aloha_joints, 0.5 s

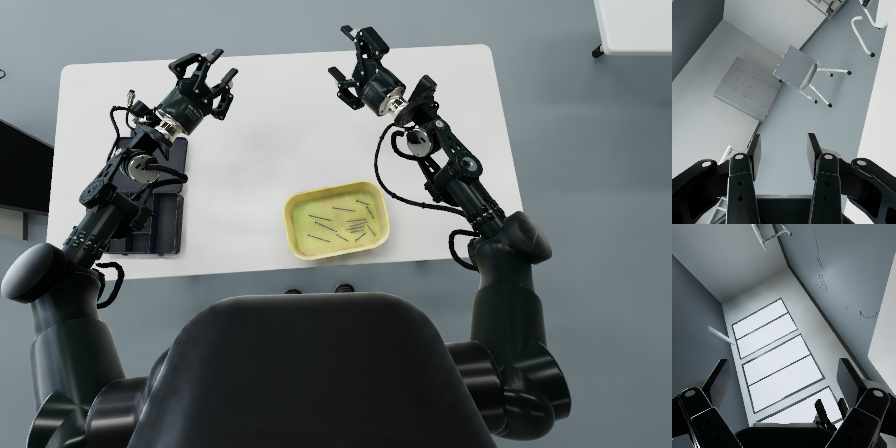R joints 43 -12 51 60 -17 9 -4, 597 -89 268, 81 58 -11, -35 32 -88, 88. L joints -47 21 -33 -54 -6 -19 -2, 591 138 255, 78 -62 -10, -40 -37 -84, 44. Camera 135 -49 935, 16 -1 -99, -8 -100 0
[-0.819, 0.366, -0.580, -0.946, -0.108, -0.328, -0.040, 0.50, 0.748, -0.216, 0.884, 1.041, -0.300, 0.150, -0.074, 1.00]

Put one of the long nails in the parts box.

[-0.760, 0.545, -0.531, -1.396, -0.146, 0.007, 0.093, 0.14, 0.748, -0.216, 0.884, 1.041, -0.300, 0.150, -0.074, 1.00]
